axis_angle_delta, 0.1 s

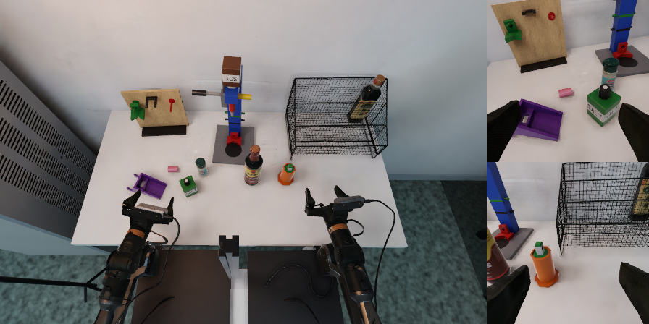R 192 -272 169, 95 11 -30, 10 -99 -2, 92. L 173 269 159, 93 -13 -35, -19 -97 -13, 100. Camera -110 0 965, 46 -2 -89, 0 -100 2

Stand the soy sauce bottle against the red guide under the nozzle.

right position: 1.7 3.4 0.3; rotation: 0.38 0.14 0.91 7.7; gripper: 9.2
